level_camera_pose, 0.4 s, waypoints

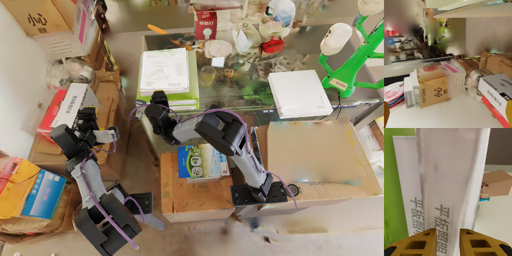R -152 750 569, -10 10 99, -2 -99 10, 14. L -372 722 427, 6 36 93, -1 93 -36, 92. Camera 896, -2 88 47, 100 2 0
R462688392490510599498401510014 L407681357506536593499593464092

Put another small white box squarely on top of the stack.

R463686398492510599498401510014 L407681357506536593499593464093
